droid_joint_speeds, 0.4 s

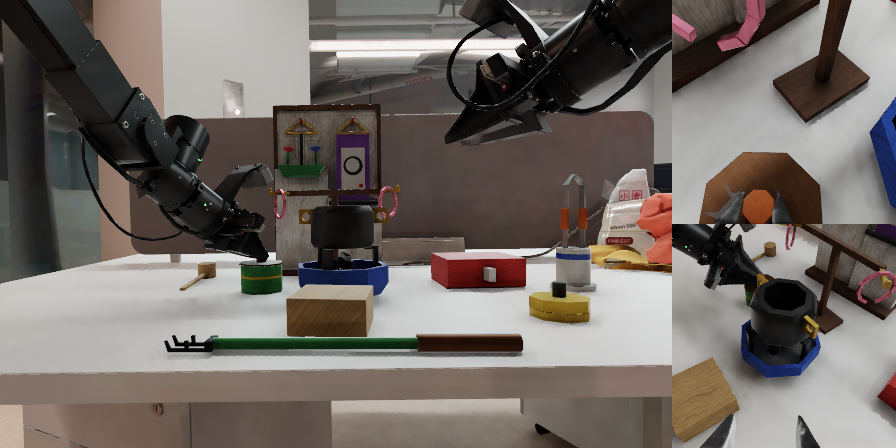R joints 11 83 51 4 -31 -16, 396 -132 192, 63 65 -42, 72 -69 0, 29. L joints -9 133 95 0 23 20, 585 121 58, 62 -53 -57, -66 -75 -1, 14. Camera -32 -14 118, 100 3 -3, 3 -100 -2

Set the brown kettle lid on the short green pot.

[0.00, 0.00, 0.00, 0.00, 0.00, 0.00, 0.68, 0.00, 0.00, -0.01, 0.01, 0.01, 0.00, 0.64]
